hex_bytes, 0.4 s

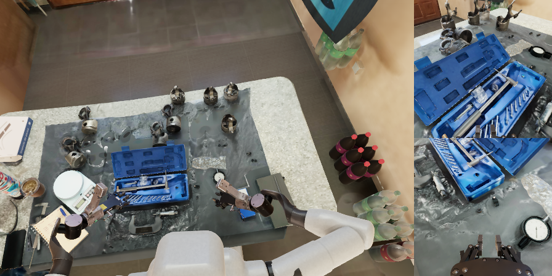R 27 1185 287, -67 68 30, 45 6 89, 23. L -395 1167 290, 50 62 61, 80 -5 -60, 18. Camera 1264, -1 89 45, 100 2 0

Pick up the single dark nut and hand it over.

86F756A89920948643AFA98091BA0A582824A03BB3
